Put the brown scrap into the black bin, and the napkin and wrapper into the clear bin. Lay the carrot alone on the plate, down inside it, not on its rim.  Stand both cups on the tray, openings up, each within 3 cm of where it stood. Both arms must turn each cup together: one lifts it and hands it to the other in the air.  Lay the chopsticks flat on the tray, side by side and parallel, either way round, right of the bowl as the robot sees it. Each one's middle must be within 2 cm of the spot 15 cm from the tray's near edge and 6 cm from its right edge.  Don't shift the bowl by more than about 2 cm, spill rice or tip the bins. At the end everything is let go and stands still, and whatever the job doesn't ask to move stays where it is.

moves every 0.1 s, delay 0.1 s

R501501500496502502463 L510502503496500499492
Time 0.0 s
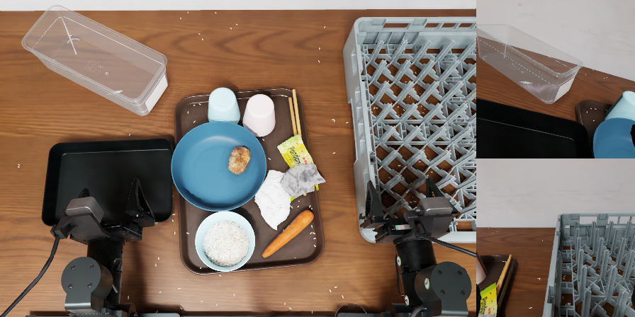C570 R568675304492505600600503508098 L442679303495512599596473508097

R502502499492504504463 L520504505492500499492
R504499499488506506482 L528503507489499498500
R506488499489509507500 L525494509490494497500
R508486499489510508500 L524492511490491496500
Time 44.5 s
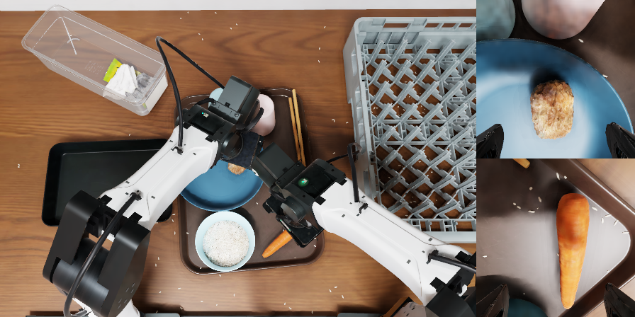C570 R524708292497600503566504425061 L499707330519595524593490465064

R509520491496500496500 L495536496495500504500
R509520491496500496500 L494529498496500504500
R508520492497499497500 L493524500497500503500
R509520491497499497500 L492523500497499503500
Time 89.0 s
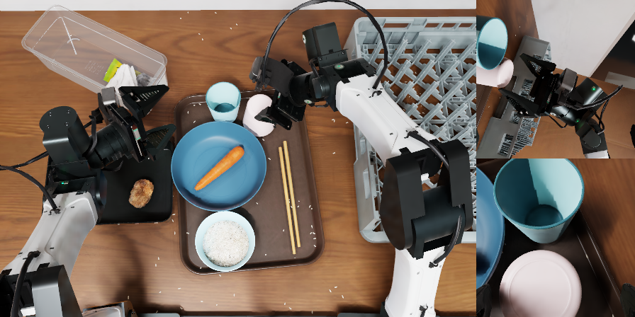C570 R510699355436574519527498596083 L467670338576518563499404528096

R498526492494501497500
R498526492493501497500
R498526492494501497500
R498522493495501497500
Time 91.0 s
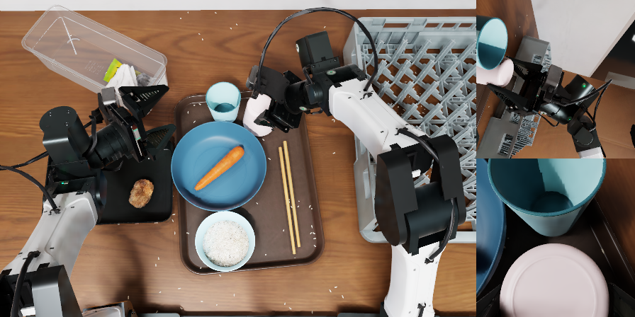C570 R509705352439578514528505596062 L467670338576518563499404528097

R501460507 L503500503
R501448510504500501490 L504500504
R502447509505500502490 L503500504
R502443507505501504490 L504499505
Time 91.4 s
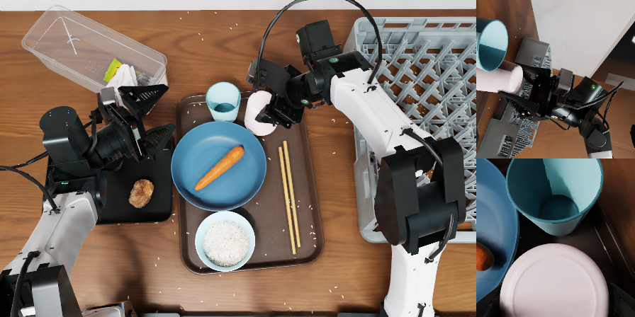C570 R509698351440579510528508596062 L467670338575518564499404528097

R503437504504502505490 L506499506
R503443504505502506490 L506499506
R501450506502507511490 L507499506
R501458503497511515490 L507499508
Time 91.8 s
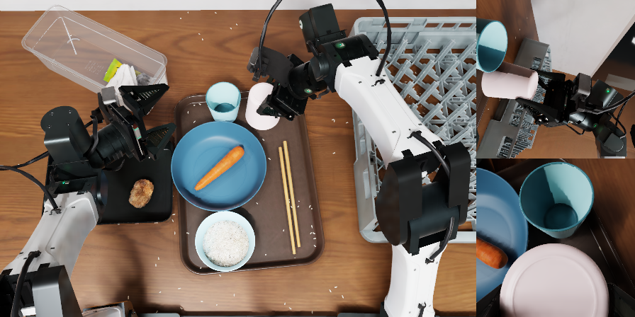C570 R510690352439579510530511595062 L467670338575518564499404528097

R500460501493514518490 L508499509
R499461499491515520490 L509499510
R498464496488516521490 L509498511
R498466495487516521490 L509497512
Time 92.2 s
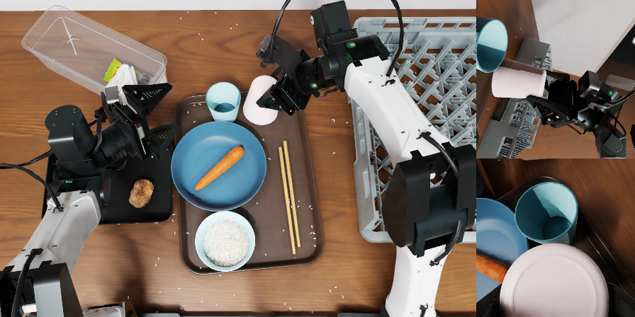C570 R510687354431571513542525587062 L469671339575518564499404529097

R498466494486516521490 L508497512
R498465494486516521490 L509497513
R498464495485516521490 L509497513
R499464495485515521490 L510497513
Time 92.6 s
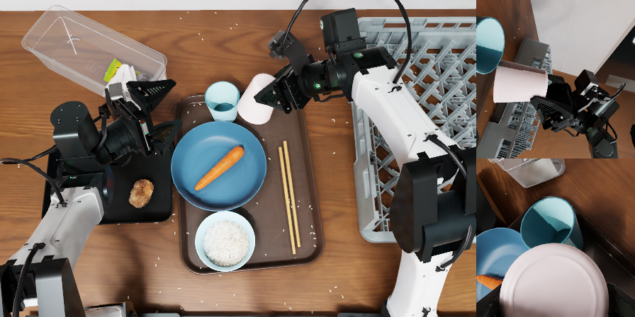C570 R510686354423561517551545573062 L471670341575518564499404528097

R499465495485515521490 L509498513
R500467494484515521490 L510498513
R500467494484515521490 L510498513
R500467494483515521490 L511498513
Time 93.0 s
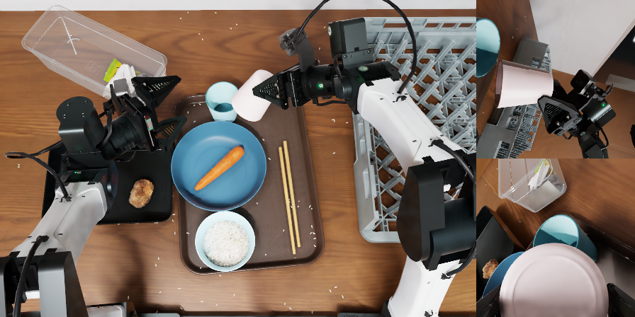C570 R509683355416550523553563556062 L473670343575518563499404529097

R501468494483515520490 L511497514
R501468494482515520490 L511497514
R502469495482515520490 L511498514
R502470495482515520490 L511498514
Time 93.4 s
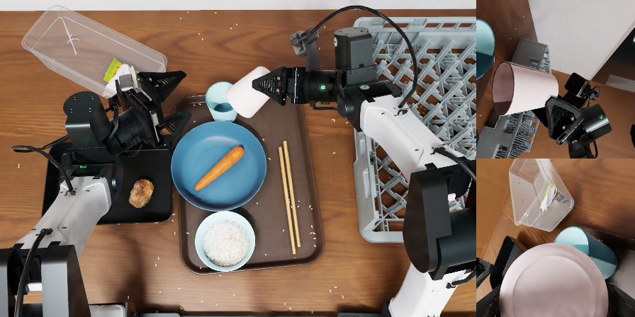C570 R509681356413539530548580537062 L475670345575518563500404528097

R502472495482515519490 L511498514
R502473496481515519490 L511498514
R502473498482516519490 L512498514
R502474499482517518490 L512498515
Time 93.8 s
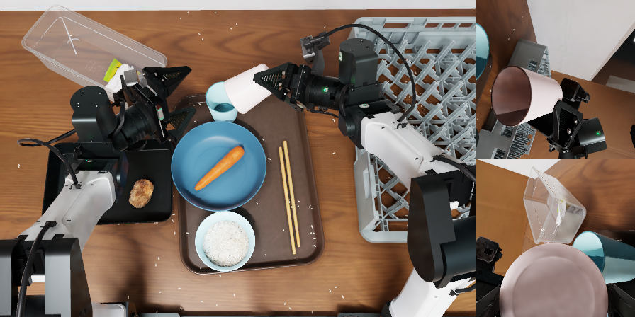C570 R509679356412529538537592515062 L477670347575518563500404528097

R502475501482517518490 L512498515
R501475501483517517490 L512498515
R500476501485516516490 L512499514
R500476501486516516490 L512499513
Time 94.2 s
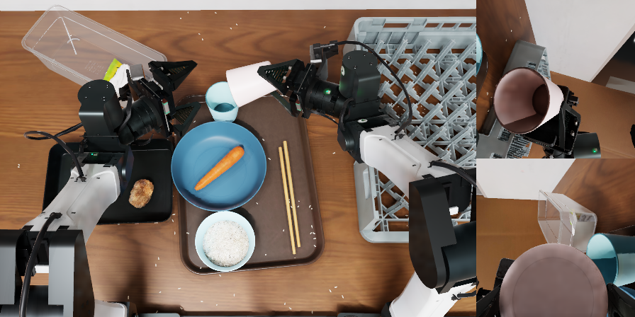C570 R510678356415523548522597491062 L480670350575519563500404529097

R501475502490513513490 L510499512
R501475502491513513490 L511498512
R502474502492514513490 L511498512
R501475501493512511490 L511499511
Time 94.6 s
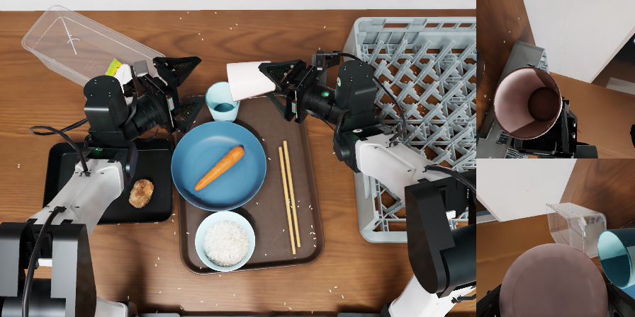C570 R509678357419521555508597476062 L481670352575519563500404528097

R502475501497509508490 L508500510
R502475501501506505490 L507500508
R502475500504504503490 L506499507
R501475499505502502490 L506498507
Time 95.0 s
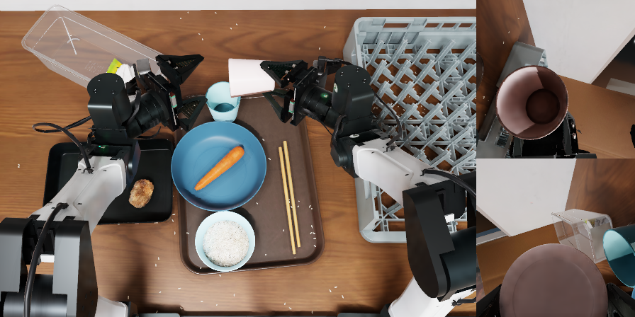C570 R510678358422521559501595468062 L482670352575519563500404529097

R500475498506501501490 L507498507
R500475498506501501490 L507498507
R500478499505501501490 L505500504
R500488500 L502501502
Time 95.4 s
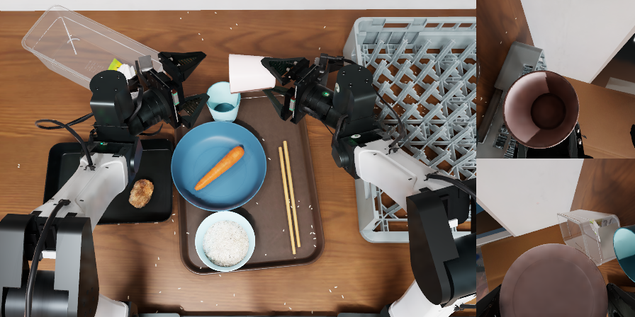C570 R510672357422518561500596472062 L483669354576518563500404528097

R500497501
hold
hold
hold
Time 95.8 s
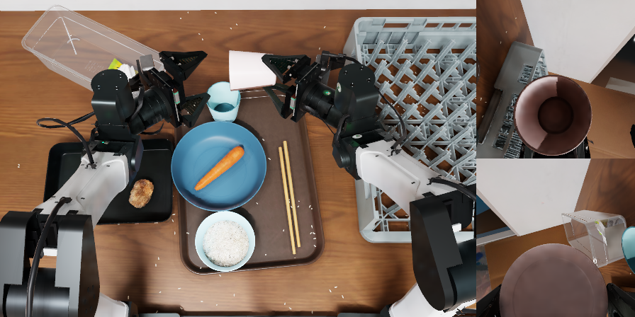C570 R510671357423517561500596473062 L483670354576518563500404528097

hold
L505501502
L509502503
L515504506
L517504507
L518505509
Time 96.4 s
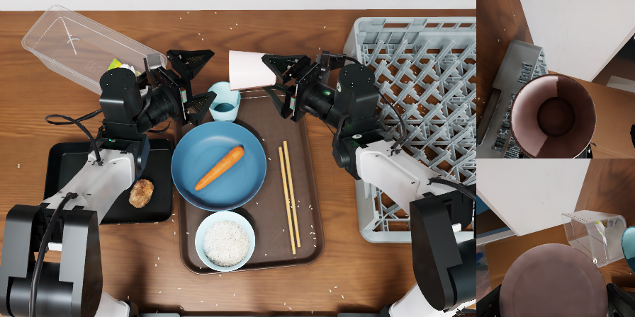C570 R510671357423517561500596473062 L488670356577518562500404528097

L516504509
L513504508
L510503507
L508503506
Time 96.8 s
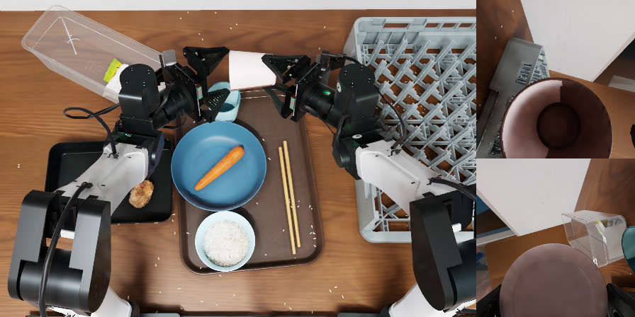C570 R510671357423517561500596473062 L494672358577518562500404528097

L507502505
L506503505
L506502505
L506502505
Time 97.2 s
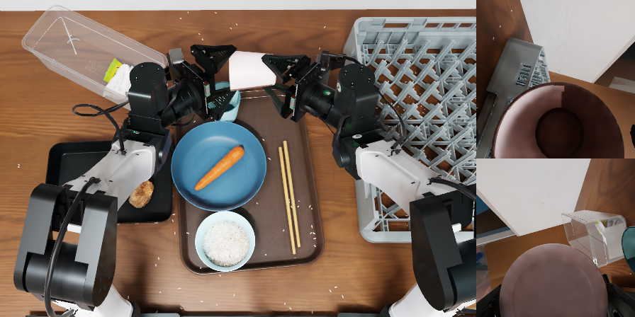C570 R510671357423517561500596473062 L497672359576518562500404528097

L505502503
L502501502
hold
hold
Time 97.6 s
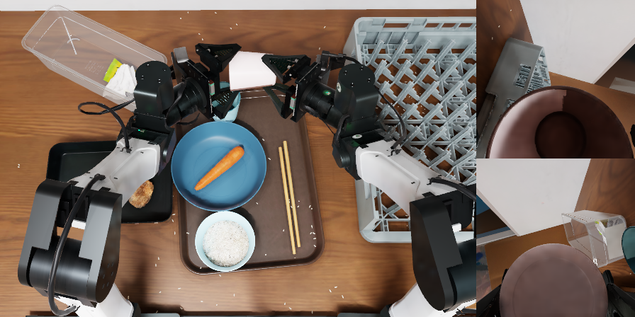C570 R510671357423517561500596473062 L498673360576518562500404528097

hold
hold
L499501500500499500460
L499501500500500500460
L500501500500500500460
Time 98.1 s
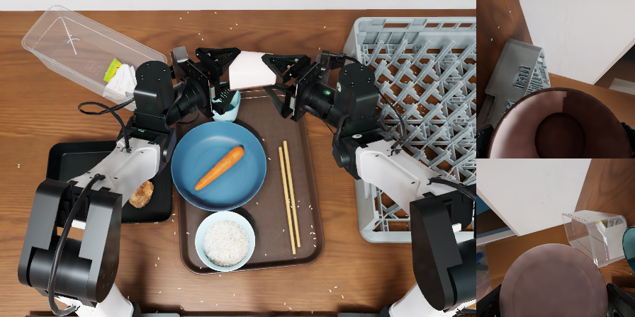C570 R510671357423517561500596473062 L498673360576518563500404528074

L500501500500500500460
L500501500500500500460
L500501500500500500460
hold
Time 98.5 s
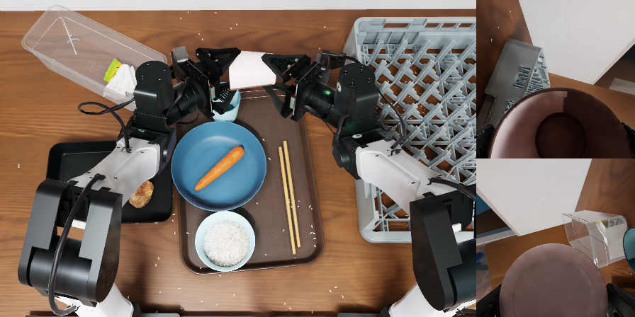C570 R510671357423517561500596473062 L498672360576518563500404528074

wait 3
R500501500500500500536
R500501500500500500536
R500501500500500500528
hold
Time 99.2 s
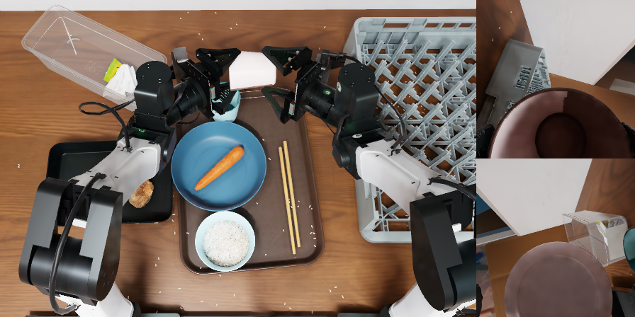C570 R510671358423517561500596473097 L498673360576518563500404528074

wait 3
R505501498
R511501496
R517502493
R520502489
R526502486 L501491502502502503490
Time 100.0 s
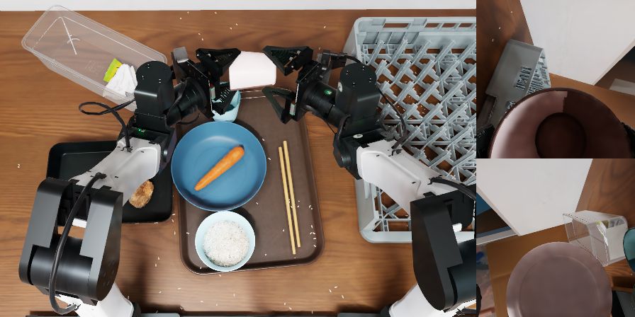C570 R512672357423517562499596472097 L498673360576518563500404528074

R527498484 L502484505505505505490
R526497483 L503468506511509508490
R526497481 L503455504516512511490
R525499480501497499500 L504449498519515513490
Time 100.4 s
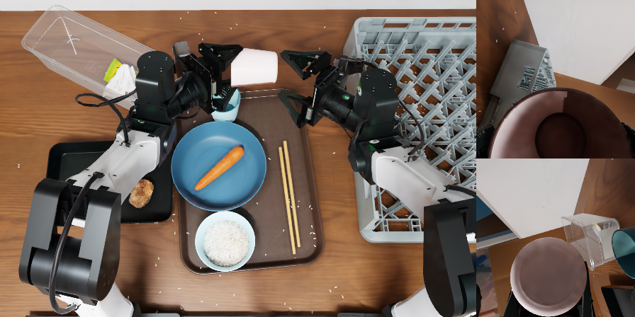C570 R521671354424517562498596472097 L500670362578526558511405528074

R524499479501497499500 L503441495522517514490
R522500479501497499500 L511440489525519514490
R521502479 L519445483527520514490
R521503479 L527469481527520515490
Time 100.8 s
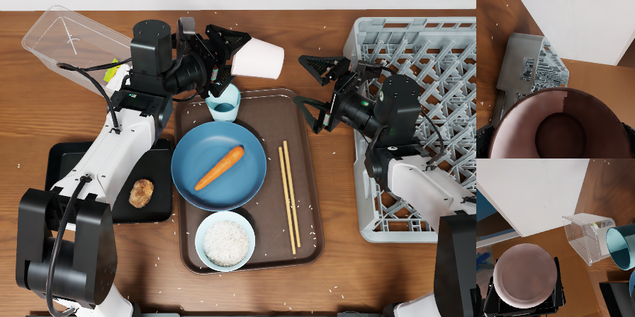C570 R527671351423516562498596473097 L501660362581530550526405515074

R520503479 L533489481526520515490
R518502479 L533506484524521516490
R517502480 L528517490522520516490
R516502481 L520523496521519516490
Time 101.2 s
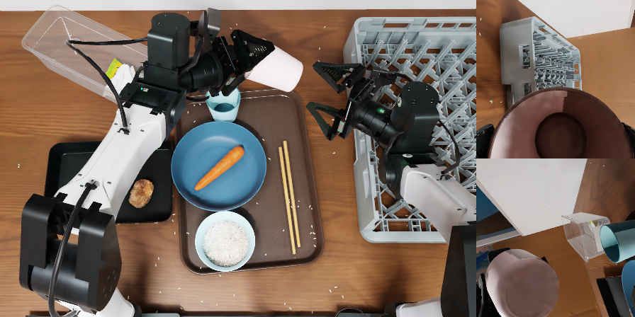C570 R533670348423516562498596473097 L511661357584534541542410489074

R515503482 L515527497520519516490
R513503482 L510523498520520516490
R512503482 L509518499521521515490
R512503483 L508517499522521515490
